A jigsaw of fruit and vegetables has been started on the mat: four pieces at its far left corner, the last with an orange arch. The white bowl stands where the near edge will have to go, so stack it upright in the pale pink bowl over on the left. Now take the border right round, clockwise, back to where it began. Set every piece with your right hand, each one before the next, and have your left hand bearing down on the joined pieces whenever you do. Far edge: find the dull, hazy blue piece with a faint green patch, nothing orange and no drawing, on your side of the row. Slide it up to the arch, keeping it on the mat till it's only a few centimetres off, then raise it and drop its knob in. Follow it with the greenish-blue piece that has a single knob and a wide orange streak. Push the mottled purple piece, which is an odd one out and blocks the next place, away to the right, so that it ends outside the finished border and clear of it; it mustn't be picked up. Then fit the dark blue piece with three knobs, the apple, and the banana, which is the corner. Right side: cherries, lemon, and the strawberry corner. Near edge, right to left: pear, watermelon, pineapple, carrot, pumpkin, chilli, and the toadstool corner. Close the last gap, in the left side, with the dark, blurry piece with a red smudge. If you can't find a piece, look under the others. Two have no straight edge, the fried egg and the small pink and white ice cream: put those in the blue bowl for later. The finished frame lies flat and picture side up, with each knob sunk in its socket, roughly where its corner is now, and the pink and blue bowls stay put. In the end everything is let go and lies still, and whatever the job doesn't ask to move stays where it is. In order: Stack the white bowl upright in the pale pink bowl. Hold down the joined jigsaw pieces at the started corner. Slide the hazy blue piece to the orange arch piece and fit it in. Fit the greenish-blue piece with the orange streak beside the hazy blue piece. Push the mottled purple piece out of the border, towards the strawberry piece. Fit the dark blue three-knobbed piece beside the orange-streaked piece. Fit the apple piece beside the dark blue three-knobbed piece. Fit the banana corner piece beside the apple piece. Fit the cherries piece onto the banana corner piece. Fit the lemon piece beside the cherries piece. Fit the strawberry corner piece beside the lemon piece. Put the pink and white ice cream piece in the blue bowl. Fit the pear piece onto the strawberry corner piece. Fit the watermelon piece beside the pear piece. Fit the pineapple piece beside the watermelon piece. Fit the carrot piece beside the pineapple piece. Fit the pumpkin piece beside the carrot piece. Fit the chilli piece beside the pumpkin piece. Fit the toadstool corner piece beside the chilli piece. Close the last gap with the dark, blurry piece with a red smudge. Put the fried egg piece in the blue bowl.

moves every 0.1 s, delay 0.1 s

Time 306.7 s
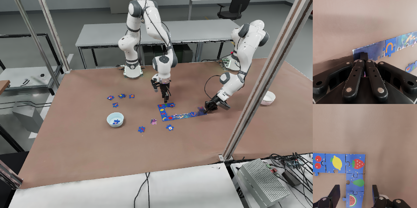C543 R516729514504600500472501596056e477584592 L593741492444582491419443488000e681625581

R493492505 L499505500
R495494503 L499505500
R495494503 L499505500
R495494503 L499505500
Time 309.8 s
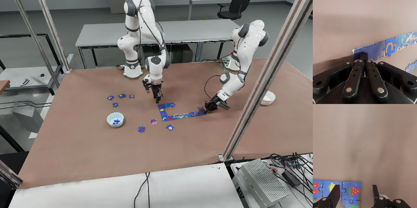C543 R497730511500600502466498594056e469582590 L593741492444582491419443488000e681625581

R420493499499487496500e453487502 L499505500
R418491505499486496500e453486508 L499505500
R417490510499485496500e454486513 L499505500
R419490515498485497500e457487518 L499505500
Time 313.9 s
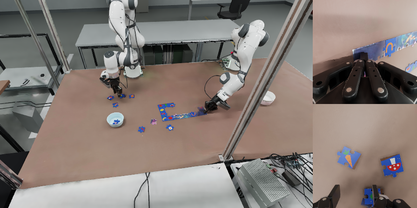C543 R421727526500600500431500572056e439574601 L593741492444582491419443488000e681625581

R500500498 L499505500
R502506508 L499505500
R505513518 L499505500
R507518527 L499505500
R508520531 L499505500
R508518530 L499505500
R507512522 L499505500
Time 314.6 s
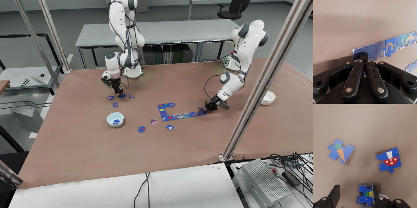C543 R422732531500600501431499573056e439574599 L593741492444582491419443488000e681625581

R506509517 L499505500
R506508514 L499505500
R506508513 L499505500
R506508513 L499505500
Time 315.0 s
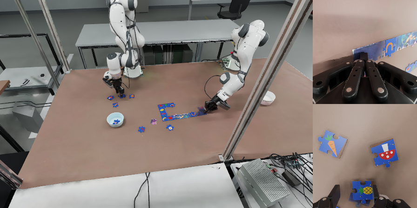C543 R423735536500600501432499573056e439574598 L593741492444582491419443488000e681625581

R505507511 L499505500
R505507510 L499505500
R505507509 L499505499
R505508510 L499505500
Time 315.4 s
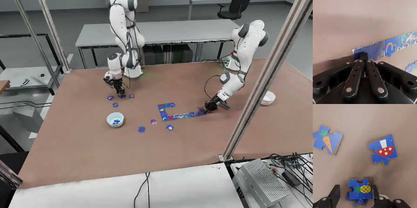C543 R423737538500600501432499573056e439575597 L593741492444582491419443488000e681625581

R505506509 L499505500
R504504507 L499505500
R504502506 L499505500
R503500505 L499505500
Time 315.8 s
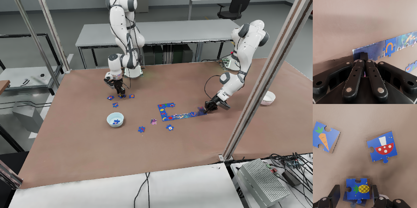C543 R424739539500600501432499573056e439575595 L593741492444582491419443488000e681625581

R503500505 L499505500
R503500505 L499505500
R503500504 L499505500
R503499503 L499505500
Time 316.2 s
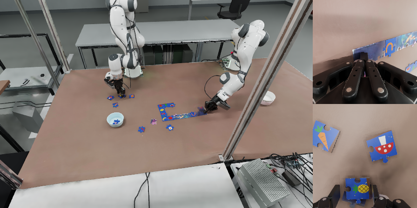C543 R424739540500600500431500573056e439575595 L593741492444582491419443488000e681625581

R502498501 L500505499
R502498500 L499505500
R501497499 L499505500
R501497500 L499505499
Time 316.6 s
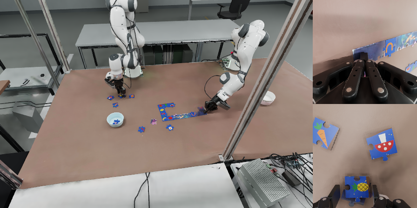C543 R425740541500600500431500572056e439575595 L593741492444582491419443488000e681625581

R500497500 L500505499
R500497500 L499505500
R500497500 L499505500
R500498500 L499505500
L499505500
L500505499
L499505500
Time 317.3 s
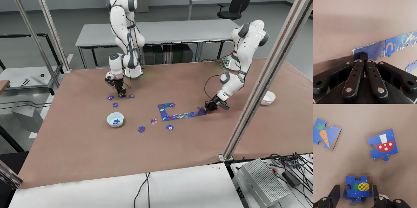C543 R425739540500600499431500572056e439575595 L593741492444582491419443488000e681625581

L499505500
L499505500
L499505500
R500502500 L499505500
R500504501 L499505499
R500506501 L499505499
R500508500 L499505500
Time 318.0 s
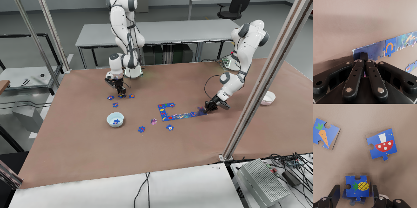C543 R425739541500600499431500573056e439575596 L593741492444582491419443488000e681625581

R500510499 L499505500
R500511499 L499505500
R500511498 L499505500
R499512498 L499505500
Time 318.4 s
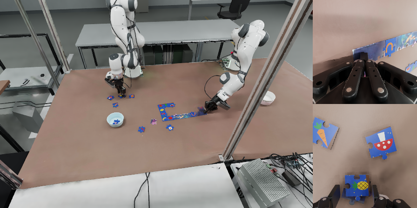C543 R425739541500600499432500573056e439575596 L593741492444582491419443488000e681625581

R499512498 L499505500
R498512498 L499505500
R498511498 L499505500
R498511498 L499505500
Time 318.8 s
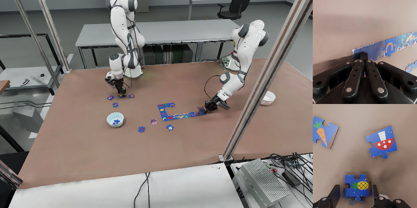C543 R425740541500600499432500573056e439575595 L593741492444582491419443488000e681625581

R498510498 L499505500
R498510498 L499505500
R498509498 L499505500
R497507498 L499505500
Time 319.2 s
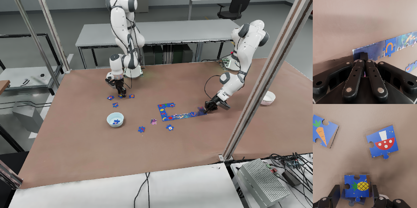C543 R425741541500600499431500572056e439576593 L593741492444582491419443488000e681625581

R497504497 L500505499
R497501495 L500505499
R498499495 L499505500
R499498497 L499505500
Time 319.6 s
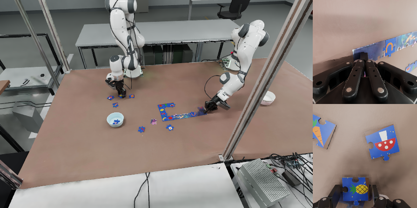C543 R425743541500600500431500572056e438577590 L593741492444582491419443488000e681625581

L500505500
R501499501 L500505499
R501499502 L500505499
R501499502 L499505500
R501499502 L499505500
R501499502 L499505500
R501499502 L500505499
R501499502 L499505500
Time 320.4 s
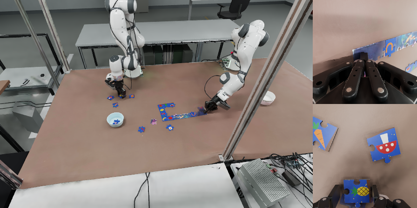C543 R424743540500600500431500572056e438577590 L593741492444582491419443488000e681625581

L499505500
L500505500
L499505500
L499505499
L499505500
L500505499
L499505500
L499505500
L499505499
L499505500
R500499500 L500505499
R500499500500500500495 L499505499
R500499500500500500495 L499505500
R500499500500500500492 L499505500
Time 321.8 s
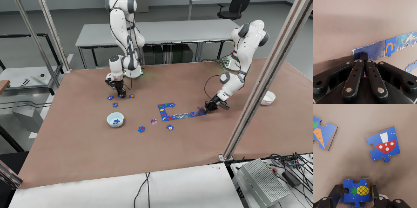C543 R425743540500600500431500572053e438577590 L593741492444582491419443488000e681625581

L500505499
R500500501500500500494 L500505499
L499505500
R500501501500500500495 L499505500
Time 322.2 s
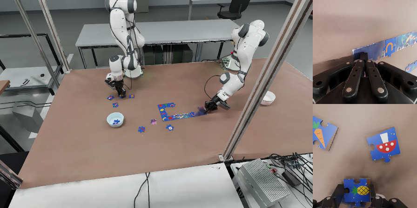C543 R425743540500600500431500572046e438577591 L593741492444582491419443488000e681625581

L499505500
R500501501500500500489 L500505500
R500501501500500500490 L499505499
R500501501500500500490 L500505499
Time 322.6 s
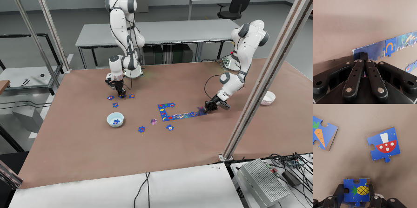C543 R425743540500600500431500572044e438577591 L593741492444582491419443488000e681625581

L500505500
L499505499
L500505500
L499505500
L499505499
L499505500
L499505500
R509492499500502500490 L500505500
R518482497 L499505500
R532480494500505500490 L500505500
R543480489500506500490 L499505500
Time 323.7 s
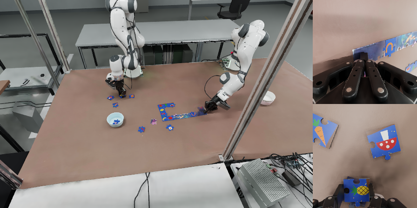C543 R427742541500600500432500573044e439576592 L593741492444582491419443488000e681625581

R549482487499507501490 L499505499
R538487490500505501490 L500505499
R538492490500506501490 L499505500
R539495490500506501490 L500505499
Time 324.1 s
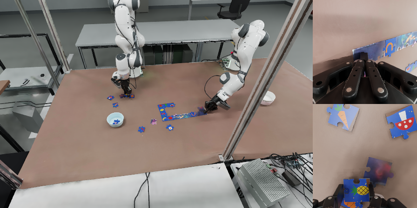C543 R438738538500600500435500576044e443575597 L593741492444582491419443488000e681625581

R544496488500507501490 L500505499
R537496488500506501490 L499505499
R539496484500506501490 L500505499
R541496482500506501490 L500505499
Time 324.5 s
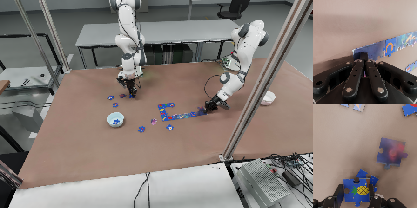C543 R450737538500600500440500580044e446575598 L593741492444582491419443488000e681625581

R546497480500507501490 L500505499
R538498482500505501490 L500505499
R540500482501506501490 L500505500
R542502482501506501490 L499505499
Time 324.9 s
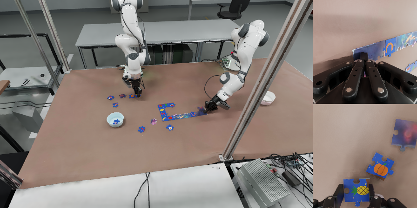C543 R461736536500600499444501583044e449575598 L593741492444582491419443488000e681625581

R548503480501507501490 L500505499
R541505482501506501490 L499505500
R543506482501506501490 L499505500
R544507481502507501490 L500505499
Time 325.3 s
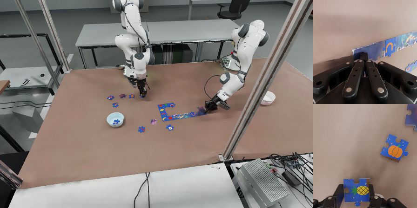C543 R472735533501600499449501586044e451575597 L593741492444582491419443488000e681625581

R549507480502507501490 L500505499
R541507482501506501490 L500505499
R543507482501506501490 L499505500
R545507482501506501490 L500505499
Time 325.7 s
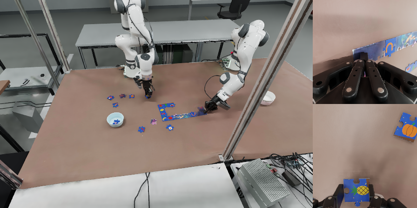C543 R484735531501600499453501588044e454576594 L593741492444582491419443488000e681625581

R550507481501507502490 L500505499
R541507483501506502490 L500505499
R543508483501506502490 L499505500
R544508482501507502490 L499505500
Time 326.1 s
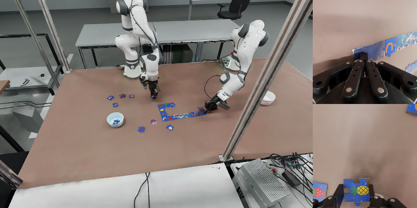C543 R495735528501600499458501591044e458578591 L593741492444582491419443488000e681625581

R549508480501507502490 L500505500
R541508482501506502490 L500505499
R542509482501506502490 L500505499
R544509482501507502490 L499505500
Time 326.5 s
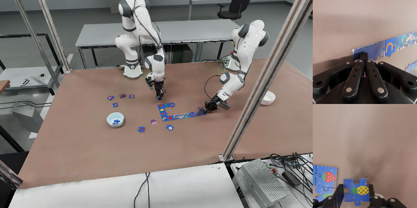C543 R507734526502600500463501593044e462580588 L593741492444582491419443488000e681625581

R549509480500508502490 L499505500
R541509482500506503490 L500505500
R542511482500506503490 L500505499
R543512481500506503490 L500505499
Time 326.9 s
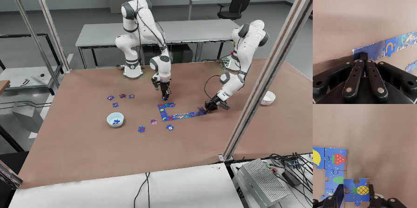C543 R519734524502600500468501595044e466583585 L593741492444582491419443488000e681625581

R544512480500507503490 L500505500
R536512481500506503490 L499505499
R532514482499505504490 L499505500
R527515482499505504490 L500505499
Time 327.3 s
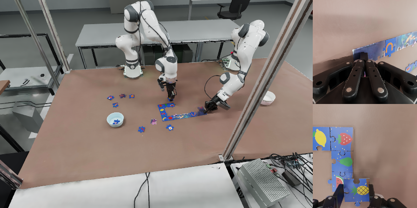C543 R530735522503600501473500596044e470586583 L593741492444582491419443488000e681625581

R524515483499505504490 L500505499
R522515483499505504490 L499505500
R519514484499504504490 L500505500
R513513485498503504490 L500505499
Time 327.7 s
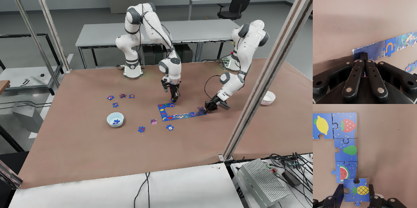C543 R536736521503600501476499597044e474588580 L593741492444582491419443488000e681625581

R511512486498503504490 L500505499
R511512487498503504490 L499505500
R512511487498503504490 L499505499
R513511487498503504490 L500505499
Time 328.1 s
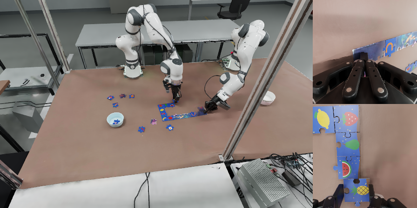C543 R539737520503600501477499597044e475590579 L593741492444582491419443488000e681625581

R512512487498503504490 L500505499
R509512487499503504490 L500505499
R506511487499502504490 L500505499
R504511488498502504490 L500505500
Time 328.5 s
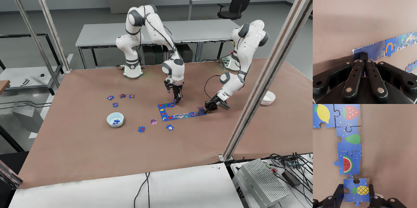C543 R541737520503600502478499598044e477591579 L593741492444582491419443488000e681625581

R503510488498502504490 L500505500
R503510489498502504490 L500505499
R503510489498502504490 L500505499
R504509491499502503490 L499505500
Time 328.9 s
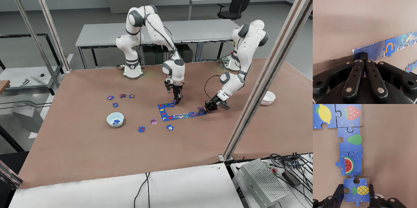C543 R541738519502600501478499598044e477592578 L593741492444582491419443488000e681625581

R504507493 L500505499
R503503496 L500505499
R501500498 L500505499
R499498500 L499505499
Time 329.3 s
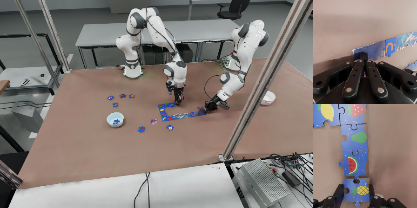C543 R543741517499600500480499598044e480594577 L593741492444582491419443488000e681625581

R498497501 L500505500
R498497502 L500505500
R498497502 L500505499
R498497502 L499505500
R498497502 L500505500
R498497502 L500505499
R498497502 L500505500
R498497502 L500505499
R498498502 L500505500
R498499502 L499505499
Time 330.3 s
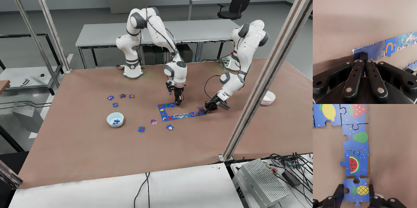C543 R543740516499600500480500598044e480594577 L593741492444582491419443488000e681625581

R498500502 L500505500
R498500502 L500505500
R499500502 L500505500
L500505499
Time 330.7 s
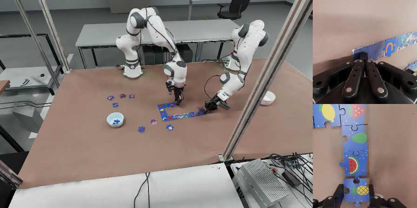C543 R542740517499600500480499598044e480594577 L593741492444582491419443488000e681625581

L500505499
L500505499
L500505499
R501503499 L500505500
R501505499 L500505500
R501507499 L500505499
R502509499 L499505500
